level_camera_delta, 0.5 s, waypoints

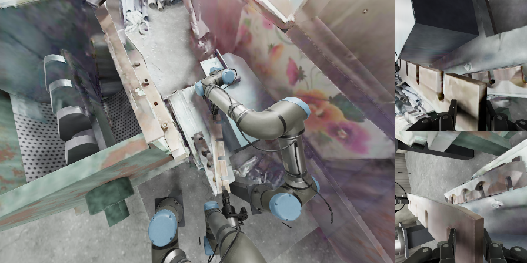R 171 895 358, 3 62 -78, -5 78 62, 37. L 219 922 -120, -3 62 78, 10 78 -61, 40. Camera 895, 6 96 27, 100 -6 0

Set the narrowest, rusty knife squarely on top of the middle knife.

R480524487498496500465 L498517492499496501462
